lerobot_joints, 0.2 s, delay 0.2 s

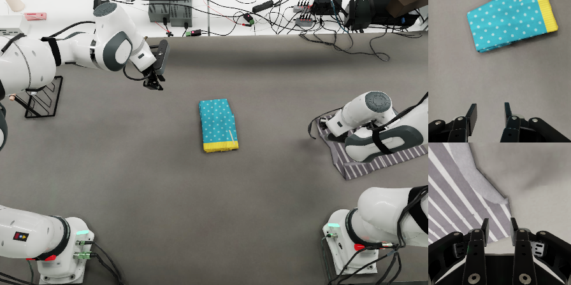R joints -22 1 15 -164 -41 177 -133, 405 -514 67, 24 -5 -97, 21 98 1, 32. L joints -12 18 -18 -110 -10 134 78, 549 179 204, 0 -25 -97, -98 17 -4, 40. Camera -66 -7 1043, 39 -2 -92, -3 -100 1
{"right_j1.pos": -22.0, "right_j2.pos": 0.6, "right_j3.pos": 15.3, "right_j4.pos": -163.7, "right_j5.pos": -41.0, "right_j6.pos": 177.3, "right_j7.pos": -132.9, "right_grip.pos": 37, "left_j1.pos": -11.6, "left_j2.pos": 18.3, "left_j3.pos": -17.8, "left_j4.pos": -110.2, "left_j5.pos": -10.2, "left_j6.pos": 134.0, "left_j7.pos": 78.5, "left_grip.pos": 45}

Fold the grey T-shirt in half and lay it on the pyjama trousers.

{"right_j1.pos": -19.1, "right_j2.pos": 5.9, "right_j3.pos": 10.8, "right_j4.pos": -158.6, "right_j5.pos": -58.1, "right_j6.pos": 178.2, "right_j7.pos": -121.3, "right_grip.pos": 36, "left_j1.pos": -11.6, "left_j2.pos": 18.3, "left_j3.pos": -17.8, "left_j4.pos": -110.2, "left_j5.pos": -10.2, "left_j6.pos": 134.0, "left_j7.pos": 78.5, "left_grip.pos": 44}
